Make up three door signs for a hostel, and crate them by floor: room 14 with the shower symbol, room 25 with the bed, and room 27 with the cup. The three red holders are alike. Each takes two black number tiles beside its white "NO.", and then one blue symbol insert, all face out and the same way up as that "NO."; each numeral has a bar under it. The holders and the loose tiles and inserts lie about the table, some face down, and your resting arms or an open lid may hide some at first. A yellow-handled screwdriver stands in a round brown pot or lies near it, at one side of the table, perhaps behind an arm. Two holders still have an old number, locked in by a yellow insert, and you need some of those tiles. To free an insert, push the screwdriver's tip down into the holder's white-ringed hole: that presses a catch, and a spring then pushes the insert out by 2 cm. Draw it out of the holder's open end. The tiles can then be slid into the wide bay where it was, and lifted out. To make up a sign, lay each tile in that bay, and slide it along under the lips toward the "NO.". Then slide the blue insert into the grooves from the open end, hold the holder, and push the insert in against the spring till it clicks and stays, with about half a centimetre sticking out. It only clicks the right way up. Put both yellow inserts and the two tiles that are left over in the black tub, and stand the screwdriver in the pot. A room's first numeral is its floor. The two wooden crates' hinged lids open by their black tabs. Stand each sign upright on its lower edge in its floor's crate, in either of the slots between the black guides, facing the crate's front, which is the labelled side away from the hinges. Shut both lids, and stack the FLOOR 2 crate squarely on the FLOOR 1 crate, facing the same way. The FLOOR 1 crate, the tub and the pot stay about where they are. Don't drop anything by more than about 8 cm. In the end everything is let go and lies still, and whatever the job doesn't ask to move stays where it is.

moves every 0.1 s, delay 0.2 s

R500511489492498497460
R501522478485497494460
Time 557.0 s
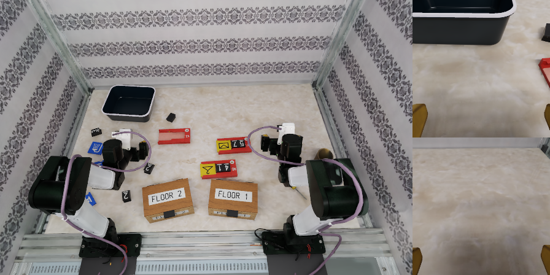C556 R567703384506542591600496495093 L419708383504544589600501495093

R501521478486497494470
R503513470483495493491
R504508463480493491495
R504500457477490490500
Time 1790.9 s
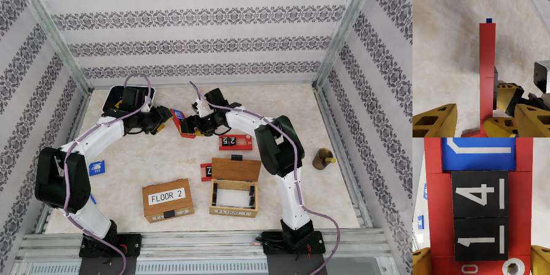C556 R475700386421561504558572537070 L459684390551570550567431528044

hold
L505502505500501499500
L510505510501501498500
L514510512
L514512513
L512509512500500498500
L508506511
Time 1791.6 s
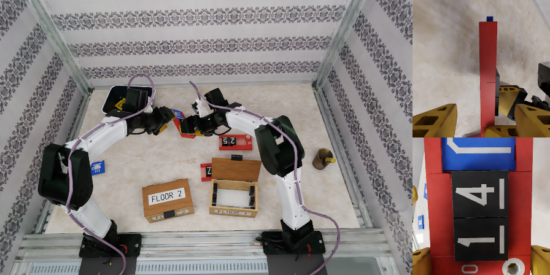C556 R475700386421561504558572537070 L462688391552570548568432526044

L506502510
L505500509
L506500509500499498500
L506502509
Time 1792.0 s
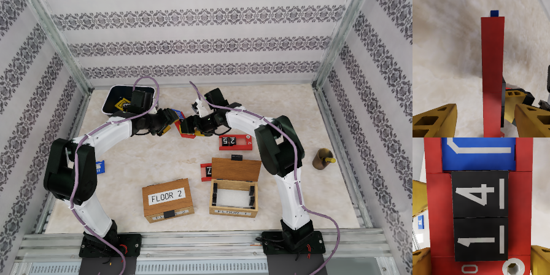C556 R475700386421561504558572537070 L464691392553571548568432526044

L506503509
L506500508499498498500
L505497508
L504495508
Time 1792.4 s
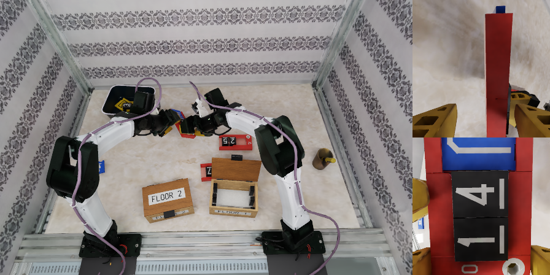C556 R475700386421561504558572537070 L465694393553571547569432526044

L502494508
L502493508
L502492508
L502493508
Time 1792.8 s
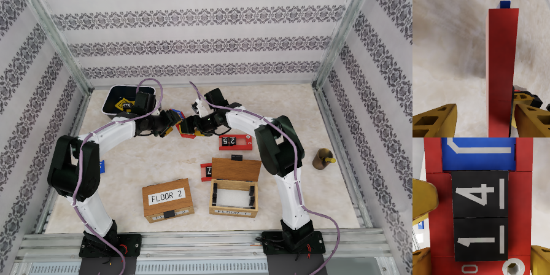C556 R475700386421561504558572537070 L465695393553571546569432527044

L502493507
L501495505
L500497503
hold
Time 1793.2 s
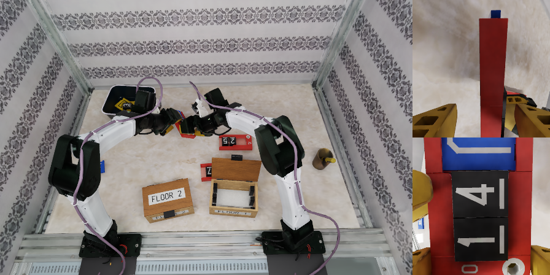C556 R475700386421561504558572537070 L466693395553570547567431527044

hold
hold
hold
L499501500500501501464
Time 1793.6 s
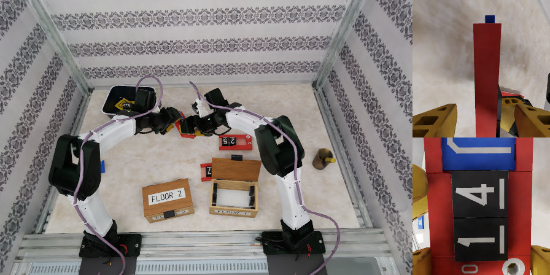C556 R475700386421561504558572537070 L466693395553570548567431527044

L499501499500501501464
L500501499500500500481
L499500499500500500493
L499500499500500500493
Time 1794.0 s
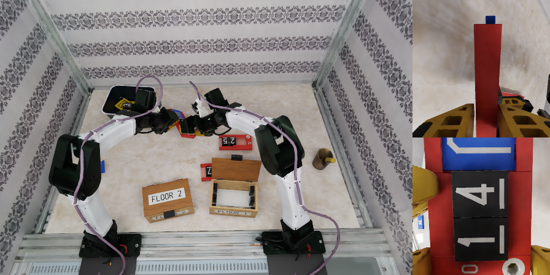C556 R475700386421561504558572537070 L466693395553570548567431527016

L500500499500500500493
hold
hold
R500501500500500500522
R500500500500500500522
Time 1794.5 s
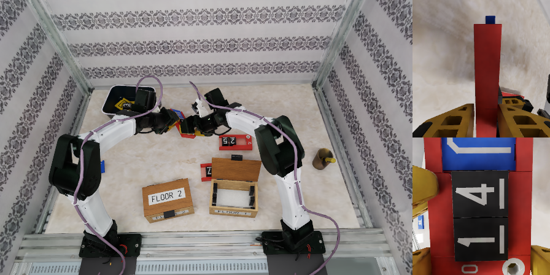C556 R475700386421561504558572537070 L466693395553570548567431527016

R500501500499500500515
R501502500
R501503500
R501503500
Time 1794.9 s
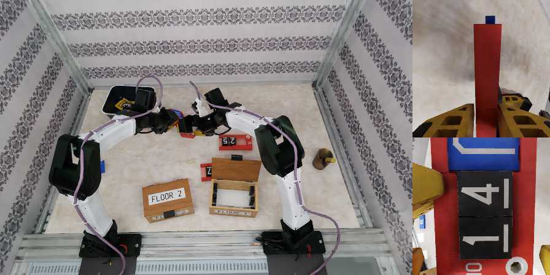C556 R475699386420560504557573538091 L466693395552570548567431528016

R510500498498500498500
R519497496497499497500
R529489495496500497500
R534482495496501498500
R535475497498502499500
R528476495
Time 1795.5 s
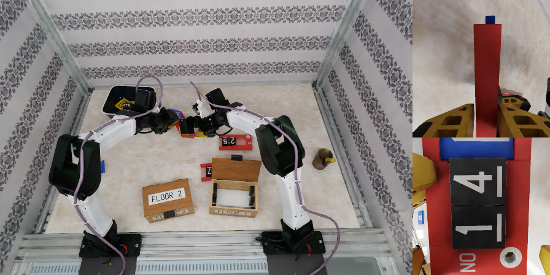C556 R478700385421562501558573537091 L466693395552570548567431528016

R522481494499502499500
R519488495497503498500
R517492496497503498500
R512496496497502498500
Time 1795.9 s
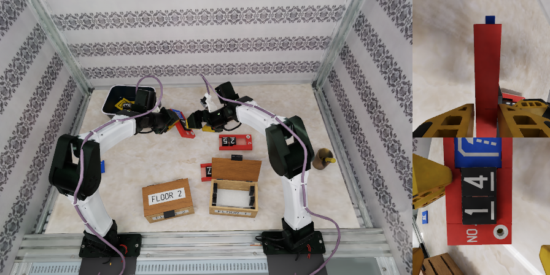C556 R484692386421561504558572538091 L466693395552570548567431528016

R507497496498502498500
R503499495
R501500495
R500502496498501499500
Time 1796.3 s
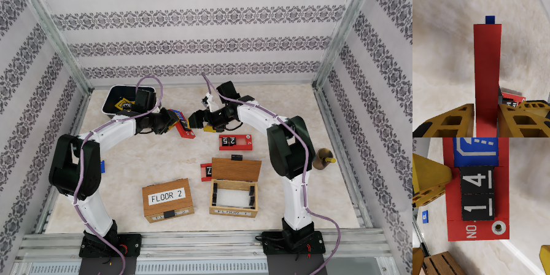C556 R485693386421562504558572537091 L466693395552571548567431528016

R499502496
R499501497
R500501498
R502501499
R502501499
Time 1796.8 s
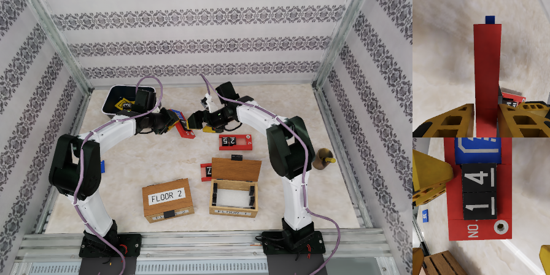C556 R484693385421562503558572537091 L466693395552571548567431528016

R502501499
R502501499
R502501499
R502501499
hold
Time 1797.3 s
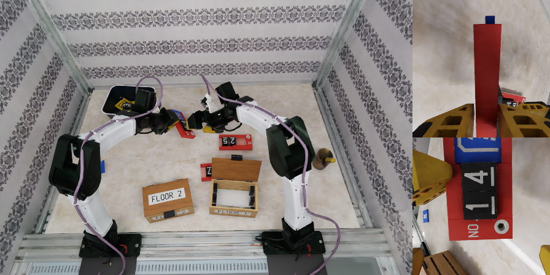C556 R484693385421562503559573535091 L466693395552571548567431528016

hold
R501497501
R501497502
R501497501
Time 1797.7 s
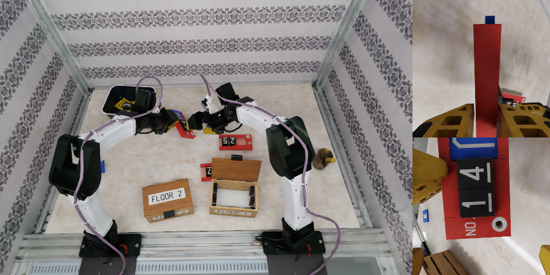C556 R485694385422562503559573534091 L466693395552571548567431528016

R493500504503500501500
R486502507504500502500
R481506506503499502500
R480511505
R483516505
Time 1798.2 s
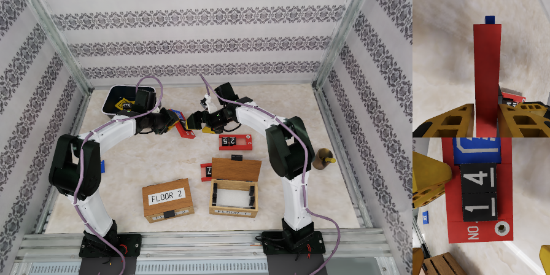C556 R482693385421561504558573537091 L466693395552571548567431528016

R486519507
R490521508499500500500
R491524507
R491525506
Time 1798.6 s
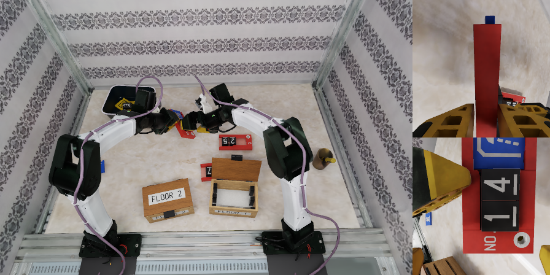C556 R479692385420560505557573539091 L466693395552571548567431528016

R490526505497499498500
R489528504497499498500
R490527504497499498500
R492522506498500498500
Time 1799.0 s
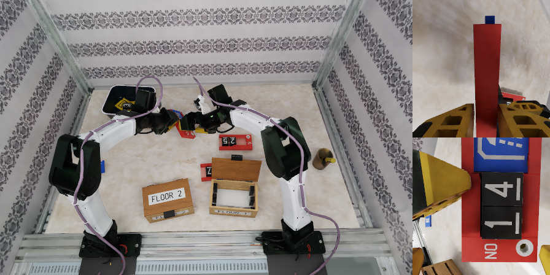C556 R477694384420560504556573539091 L466693395552571548567431528016

R494517507
R495516507
R495516507
R495516507
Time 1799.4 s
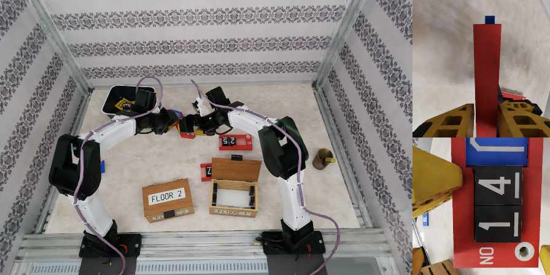C556 R476696384420560504557573538091 L466693395552571548567431528016

R496515505
R497512502 L500498501
R499505501 L500498501
R499497502 L500498501
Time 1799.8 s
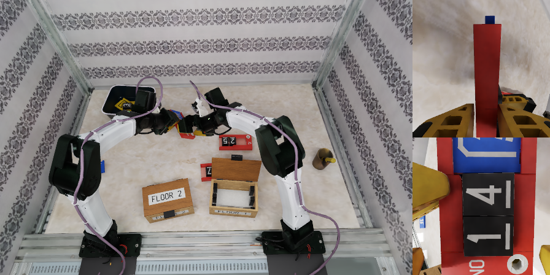C556 R475700385421561503558573537091 L466694395552571547567432528016

R500495502 L500498501
R500497501 L500498501
hold
L500498501
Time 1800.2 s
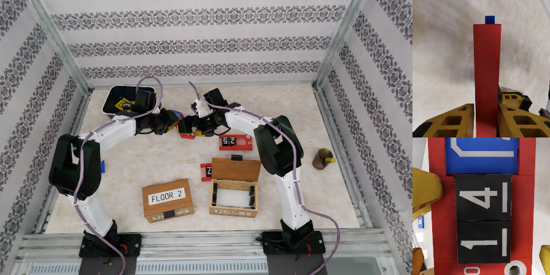C556 R475700386421561503558573538091 L466694395552571547567431528016

R501499500499500500469
R501499500499500500469
R501499500500500500484
R500498499499499501490
